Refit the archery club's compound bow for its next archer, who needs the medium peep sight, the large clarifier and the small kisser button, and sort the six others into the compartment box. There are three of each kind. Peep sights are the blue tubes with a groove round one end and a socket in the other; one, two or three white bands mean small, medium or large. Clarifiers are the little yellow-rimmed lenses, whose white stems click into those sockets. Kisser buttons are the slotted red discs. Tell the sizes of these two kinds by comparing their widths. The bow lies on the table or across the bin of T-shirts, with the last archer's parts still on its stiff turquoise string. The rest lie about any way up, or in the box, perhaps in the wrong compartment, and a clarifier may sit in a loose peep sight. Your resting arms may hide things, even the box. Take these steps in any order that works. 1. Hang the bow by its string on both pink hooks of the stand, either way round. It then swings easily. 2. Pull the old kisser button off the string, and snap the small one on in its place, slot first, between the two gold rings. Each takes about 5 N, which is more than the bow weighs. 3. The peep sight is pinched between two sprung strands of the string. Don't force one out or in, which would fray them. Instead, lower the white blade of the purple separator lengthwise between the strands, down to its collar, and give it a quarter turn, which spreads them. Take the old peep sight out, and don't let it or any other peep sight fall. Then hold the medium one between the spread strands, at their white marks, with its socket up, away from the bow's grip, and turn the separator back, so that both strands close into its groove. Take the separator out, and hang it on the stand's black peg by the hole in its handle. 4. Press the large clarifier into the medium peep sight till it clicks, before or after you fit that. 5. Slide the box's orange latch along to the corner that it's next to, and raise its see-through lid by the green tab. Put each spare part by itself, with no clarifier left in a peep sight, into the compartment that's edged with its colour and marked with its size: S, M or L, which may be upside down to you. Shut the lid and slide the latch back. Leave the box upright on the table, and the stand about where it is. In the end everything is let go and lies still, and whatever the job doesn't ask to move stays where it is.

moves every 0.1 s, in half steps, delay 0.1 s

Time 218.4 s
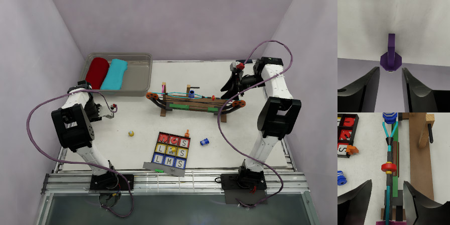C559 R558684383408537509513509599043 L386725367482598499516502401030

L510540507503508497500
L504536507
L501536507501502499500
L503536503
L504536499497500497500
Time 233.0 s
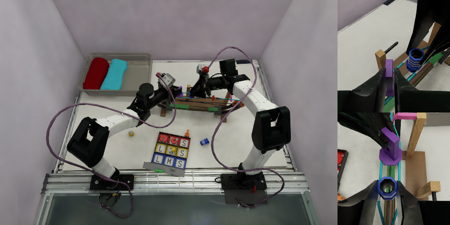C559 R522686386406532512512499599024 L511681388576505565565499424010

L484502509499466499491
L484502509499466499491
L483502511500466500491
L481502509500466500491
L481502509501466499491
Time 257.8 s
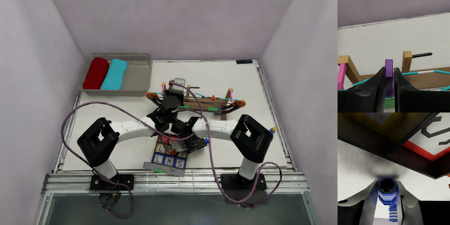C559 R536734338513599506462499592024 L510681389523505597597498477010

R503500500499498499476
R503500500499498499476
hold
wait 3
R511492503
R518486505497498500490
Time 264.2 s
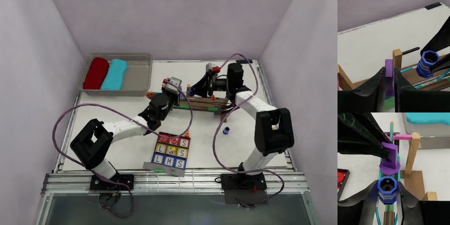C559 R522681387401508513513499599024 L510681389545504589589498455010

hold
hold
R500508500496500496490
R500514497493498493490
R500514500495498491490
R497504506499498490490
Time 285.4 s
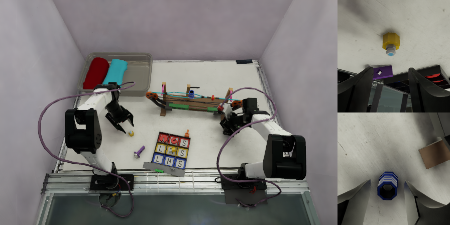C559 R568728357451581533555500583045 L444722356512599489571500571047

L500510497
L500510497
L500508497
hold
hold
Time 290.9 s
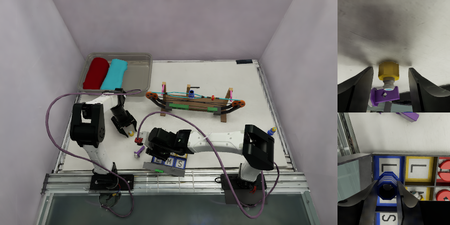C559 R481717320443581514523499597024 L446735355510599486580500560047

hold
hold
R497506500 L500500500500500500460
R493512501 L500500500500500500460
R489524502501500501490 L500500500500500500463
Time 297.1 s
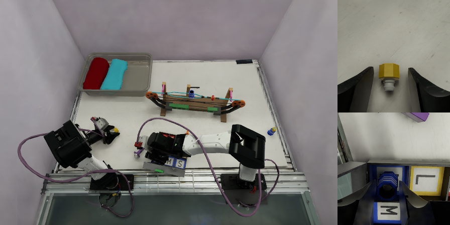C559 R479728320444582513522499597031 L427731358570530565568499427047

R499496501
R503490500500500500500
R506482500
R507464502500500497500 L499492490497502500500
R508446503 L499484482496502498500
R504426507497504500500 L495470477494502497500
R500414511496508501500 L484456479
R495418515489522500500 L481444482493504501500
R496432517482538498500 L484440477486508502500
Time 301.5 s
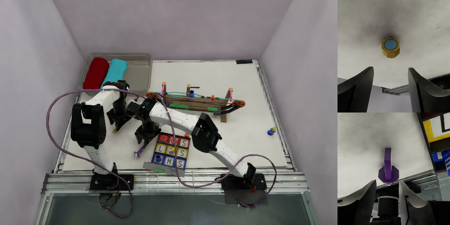C559 R464721335491599487578499438031 L427724359487599489569501427047

hold
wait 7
R497508503503498503500 L497506503503498500500
R496516504 L497516506503496500500
R497530506 L498530504504494499500
R501540504503496503500 L500542503504492499500
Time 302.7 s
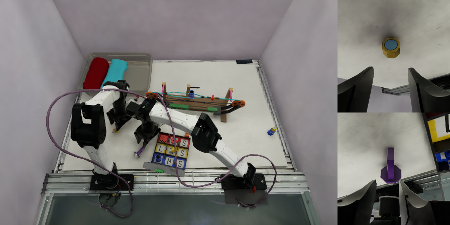C559 R463722335489599488578501438031 L427724359487599490569502427047

R503544503 L499550499501492499500
R503540503 L497550497500492497500
R496528501503496506500 L497548500500494497500
R494526497503496506500 L497546497
R497520497503496503500 L496540496499496499500
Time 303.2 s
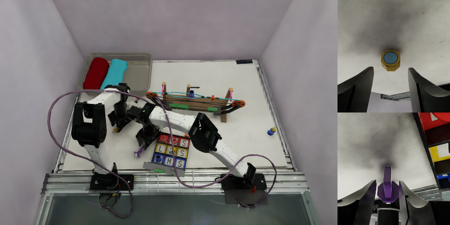C559 R464730335490599488578500438031 L427730359487599491570502428047

R500520494 L496536493
R503512497 L497528494
R506512497 L497522494
R506508497 L496518496
R506506497 L497518494
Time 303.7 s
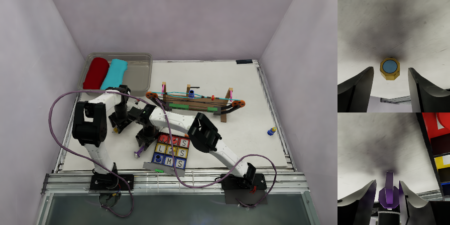C559 R464732335490599488578501438031 L427732359487599491570502428047

R506504497 L496518493
R506504497 L496516493
R506502497 L497510497
R501496499
R500492500
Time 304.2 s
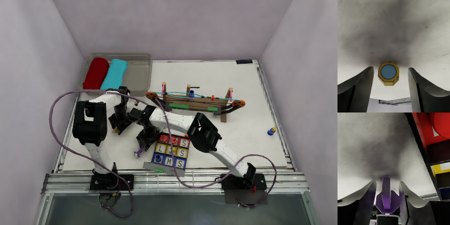C559 R465734334491599487578499438031 L426735358488599490571501429047

R499488501
R497486500
R497486500
R497486500
R497486500500502503469 L500498500499502501460
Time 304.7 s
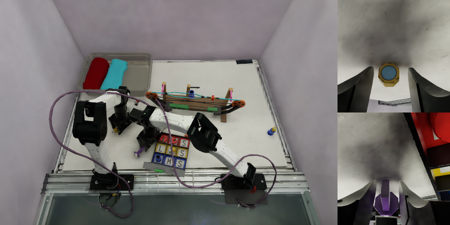C559 R465734334491599487579500439031 L426735358488599490571501430047

R499488501499502501469 L500498500499502501460
R499492501500502500479 L500498500499502501464
R500498500499502499490 L500498500499502501475
R500498500499502499490 L500498500500502500475
R500498500499502499490 L500498500500502500475
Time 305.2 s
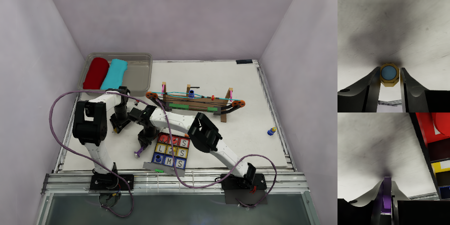C559 R464733335490599488579501439010 L426735358488599490571501430025

hold
hold
hold
hold
R503494500
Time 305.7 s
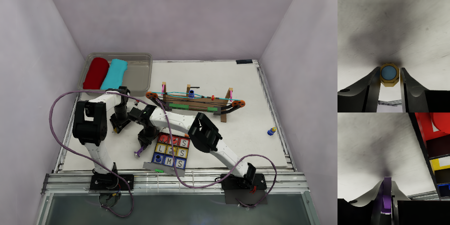C559 R464732335490599488579500439010 L426735358488599490571501430025

R506486497499500496490
R510470499
R511452500502498496490
R521442511506496495490 L499488496497500500490
R530432518512492495490 L499478493
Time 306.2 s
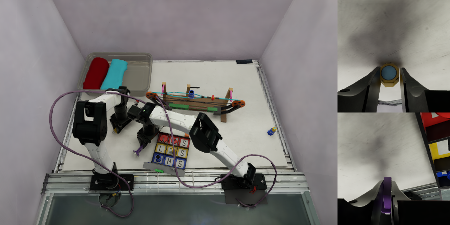C559 R464727335491599488579500439010 L426735358488599489571501430025

R545422535524484497490 L505460493
R559418546536476497490 L510442496503500497490
R575414558545470496490 L521426502514496492490
R588420560550468492490 L533416500523494487490
R599436558550468487490 L544420495530492483490
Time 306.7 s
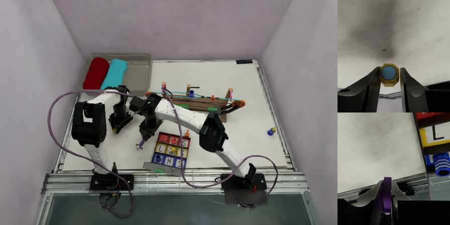C559 R472710341489599504584511448010 L427728356489599489571500430025

R602448555549468482490 L551428491534492477490
R604452557549468479490 L560444488535490473490
R602452558550470478490 L563458483534490469490
R605448558550470478490 L578470502538490462490
R607448557551472475490 L591474525546490455490
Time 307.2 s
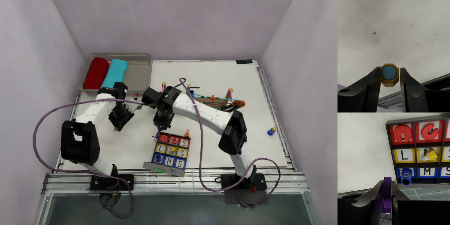C559 R491697347495596527592515465010 L435716353502600508573504432025

R609448554551474472490 L608474558553492446490
R611450553551476470490 L620472577556494437490
R611454553550478468490 L633458589560500429490
R612454554548480467490 L643444591561504425490
R606452571551480470490 L648422581561510422490
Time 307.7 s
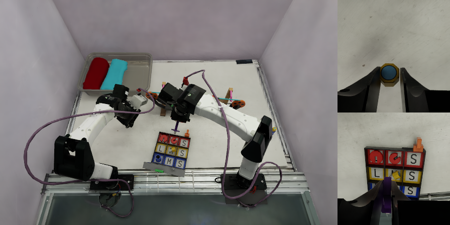C559 R511685352501587550598510481010 L452713361530589534575500434025

R602450585551480472490 L650402572562516419490
R586450606550482478490 L646384553562522419490
R573448621549482482490 L640370537559528419490
R558448631547484486490 L634360516559534422490
R551450635546484488490 L627352503557538423490
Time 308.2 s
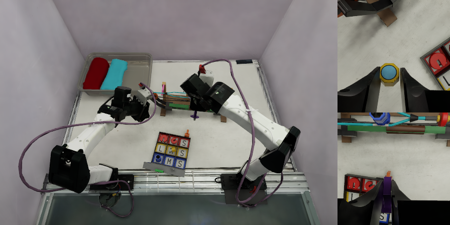C559 R529674367502572569599506490010 L474701367564558550566492425025

R552450631544486486490 L619360494554540429490
R555446626543488485490 L615366489552542433490
R550456614535490485490 L609390492549540441490
R545464608526492484490 L605408493548538445490
R534486602512496484490 L598438494540536455490
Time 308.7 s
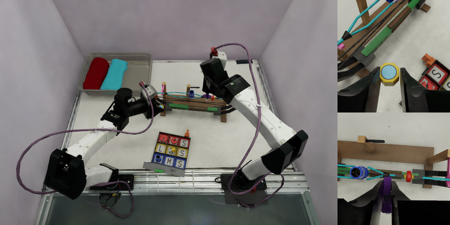C559 R543666386506558581600500492010 L493686366587523543546493411025

R521502603502498485490 L588458495536532459490
R507520602493500487490 L571466492528526466490
R505538591486502488490 L559470487527522470490
R505550579482502489490 L543474485521516475490
R508554574481504491490 L536478483516514479490
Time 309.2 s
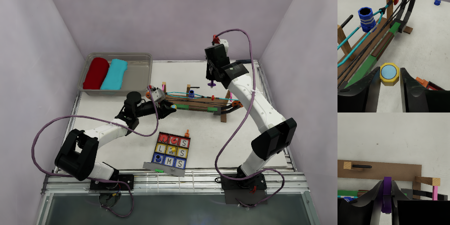C559 R547667401512561578599494490010 L506688366594508532532495406025

R508570568480504493490 L523478487513510485490
R507582564480504496490 L516476488510508488490
R502600550480504499490 L509472489510506488490
R497606541482502501490 L509474489509506489490
R493602528486502502490 L507476490509504489490
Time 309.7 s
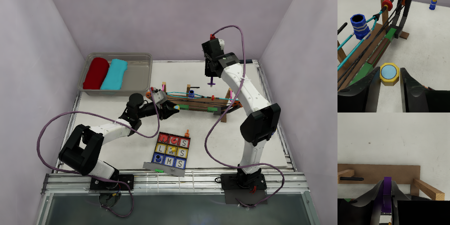C559 R550680409516571569599489488010 L508688366595504530530496405025

R492602521487502504490 L507478490507504490490
R486598518489502502490 L506480492507504493490
R476590522491502502490 L505482493507504493490
R471576524 L503486497506502495490
R466564523 L501490499
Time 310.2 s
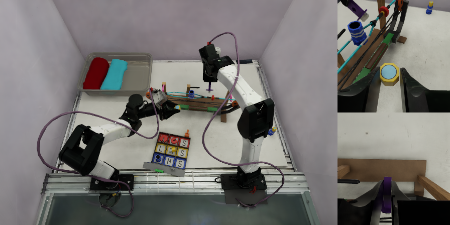C559 R549691409516577562599489488010 L509686364596500528528498404025

R465552521
R462546521
R465544521 L499504501
R469542523 L499506501
R479534525 L499506501
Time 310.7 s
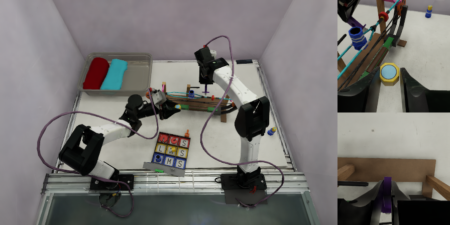C559 R544695409515578561599490488010 L509685364596499528527499404025

R485528525 L499504501
R489522526
R489520526506502497490
R490518525506502497490
R490518525506502497490
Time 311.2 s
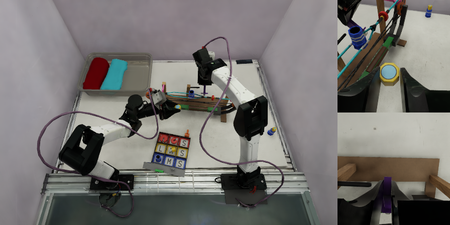C559 R543697409515578560599490488010 L509685364596499528527499404025

R491516522506502497490
R495506518507502499490
R498496513506500500490
R501492507
R501494501
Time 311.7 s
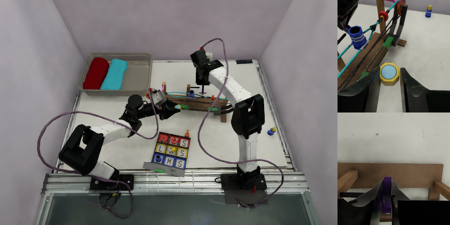C559 R542699412516577562599489488010 L509685364596499528527499404025

R503496500
R503496497
R503498497
R503498497
R503498497
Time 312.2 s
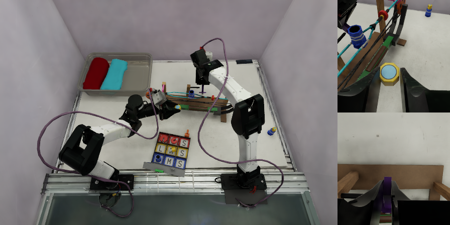C559 R542699412516577562599489488010 L509686364596499528528498404025

R503498497
R503498497
R503498497
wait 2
L497496506500500503490
L493492510498500504490
L489478518497502506490
L488458525500504506490
L484436545506506503490
L482428552507508502490
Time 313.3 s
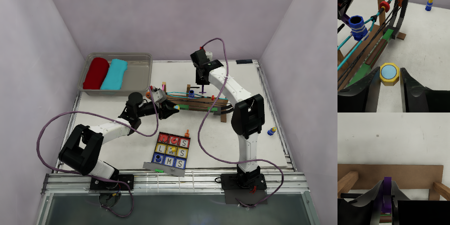C559 R542699412516577562599489488010 L507686367596505527528494404025

L480440559508508500490
L480460561506508503490
L485478555503508503490
L487482548503506503490
L491476535506504500490
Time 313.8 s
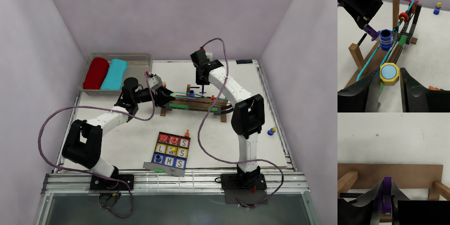C559 R542699412516577562599489488010 L503680379596506526527496404025

L493470528508504500490
L496470520507504499490
L498472515507504499490
L498476510507502499490
L500478508507502499490
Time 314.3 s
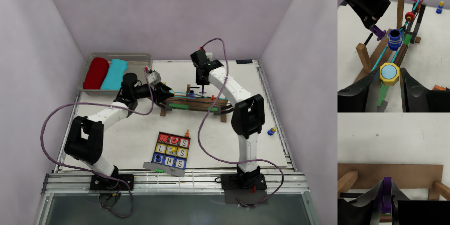C559 R542699412516577562599489488010 L502680381596506526526496404025

L500476508509502498490
L500474508509502498490
L498476507507502499490
L500482506
L500492503
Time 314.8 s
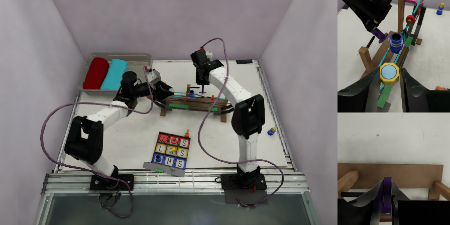C559 R542699412516577562599489488010 L502677382597505525525499403025

hold
L500504497
hold
hold
hold
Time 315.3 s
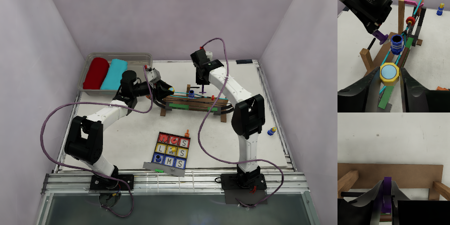C559 R542699412516577562599489488010 L502677382597505525525499403025

R496500501
R493500501
R490498504
R490494507
R488494508
R488498508
R490508507
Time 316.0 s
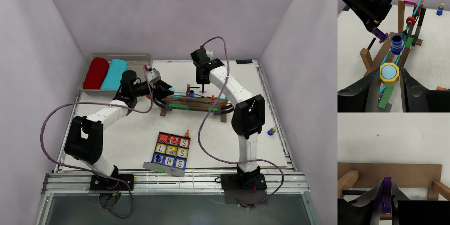C559 R542697412516576563599490488010 L502677382597505525525499403025

R491510505
R490510507
R490510507
R490510507
R493516504
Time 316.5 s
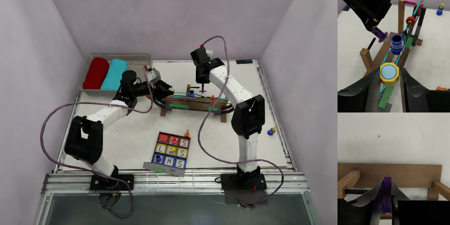C559 R541696413515576563599490489010 L502677382597505525525499403025

R497520503
R501516501
R504506502
R503498500
R503494500
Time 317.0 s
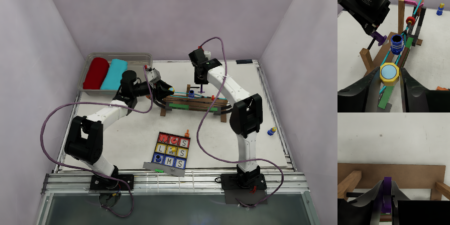C559 R540699413515577562599489489010 L502677382597505525525499403025

R503496500
R503496500
R503496500
R503496500
R503496500
R503496500
R501496499
R501496499
R497496500
R492496500
R487496501
R482496501
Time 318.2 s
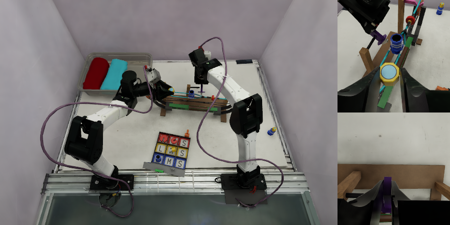C559 R540699413516577562599489488010 L502677382597505525525499403025

R479498503
R479504503
R486512502
R486516502
R486516502
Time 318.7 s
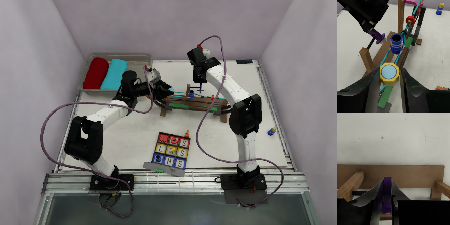C559 R539696413517576563599489487010 L502677382597505525525499403025

R486516502
R486516502
R487514501
R486510499
R486504499
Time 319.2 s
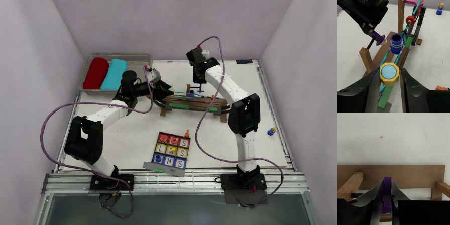C559 R538699413518577562598488487010 L502677382597505525525499403025

R494498503
R503496503
R504496504
R506496503
R506496503
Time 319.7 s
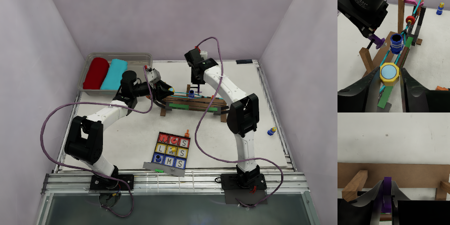C559 R536699413516577562599489488010 L502677382597505525525499403025

R504496502
R503496500
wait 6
R497498500
R494498500
R490500501
R486500502
R486500502
R484500504
R483500505
R480500505
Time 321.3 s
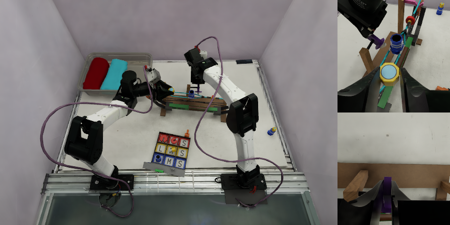C559 R536699413516577561599489489010 L502677382597505525525499403025

R479500503
R476500503
R479500503
R483500502
R486500502
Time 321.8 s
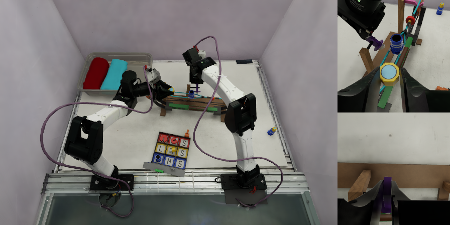C559 R534699414515578561599489489010 L502677382597505525525499403025

R489500502
R489498502
R489500502
R490498501
R493498501
hold
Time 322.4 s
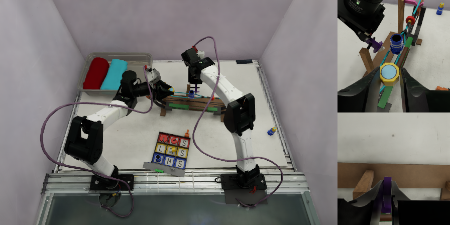C559 R532699413516577562599489489010 L502677382597505525525499403025

hold
hold
hold
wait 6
R503498500501500499514
R503498500501500499514
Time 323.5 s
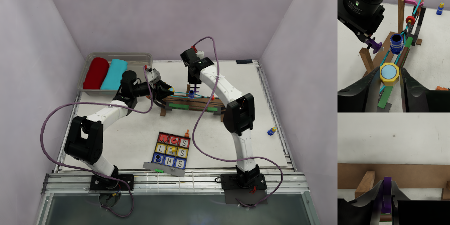C559 R532699414516577562599489488010 L502677382597505525525499403025

R503498500500500500513
hold
R500504494
R502508493
R502508493
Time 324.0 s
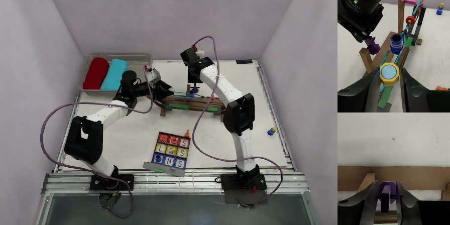C559 R532698415516576563599489487023 L502677382597505525525499403025

R502508493
R502508493
R502502490
R502496487
R502490485
R501482483496500498500
